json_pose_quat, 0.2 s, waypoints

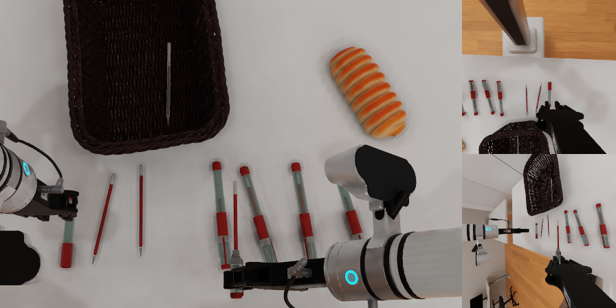R 214 1 139, -1 71 -70, 2 -70 -71, 13. L 295 226 98, 1 -5 -100, -2 100 -5, 23. Camera 150 -2 848, 28 2 -96, 2 -100 -1
{"right": {"position": [0.214, 0.001, 0.139], "rotation": [0.386, -0.923, -0.009, 0.002], "gripper": 0.013}, "left": {"position": [0.295, 0.226, 0.098], "rotation": [0.003, -0.008, 1.000, -0.023], "gripper": 0.023}}

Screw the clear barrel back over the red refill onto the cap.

{"right": {"rotation": [0.385, -0.923, -0.010, 0.001], "gripper": 0.000}, "left": {"position": [0.293, 0.234, 0.057], "rotation": [-0.001, -0.004, 1.000, -0.003]}}
